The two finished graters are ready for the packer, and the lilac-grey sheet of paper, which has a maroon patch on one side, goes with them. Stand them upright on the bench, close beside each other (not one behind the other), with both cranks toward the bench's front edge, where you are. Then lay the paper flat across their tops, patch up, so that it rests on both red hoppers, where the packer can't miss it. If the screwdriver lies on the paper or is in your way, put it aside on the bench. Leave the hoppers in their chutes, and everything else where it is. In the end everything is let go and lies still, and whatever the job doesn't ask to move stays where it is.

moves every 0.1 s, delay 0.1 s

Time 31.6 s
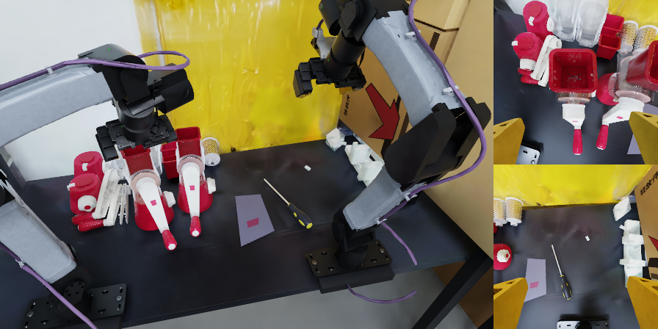C540 R545580419487586550597500524092 L442602384472586543584500554093

R495496503501498503500
R496496503
R497498503
R498499503
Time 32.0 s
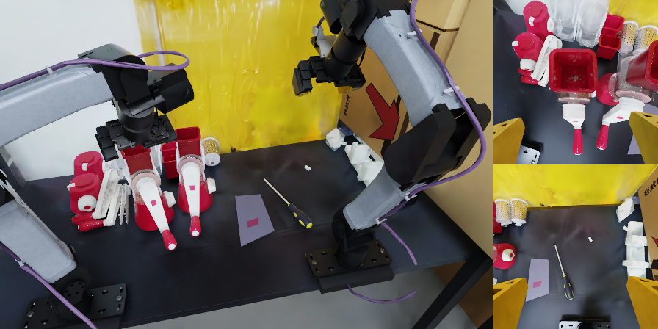C540 R545580418485585550597503525092 L442602384472586543584500554093

R499500503
R500500503
R500500503
R500500503
R499500503
R499500502
R500501502
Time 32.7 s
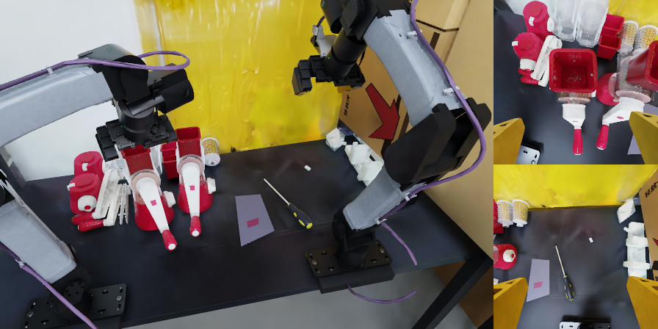C540 R544579419484585551597503526092 L442602384472586543584500554093

hold
hold
hold
hold
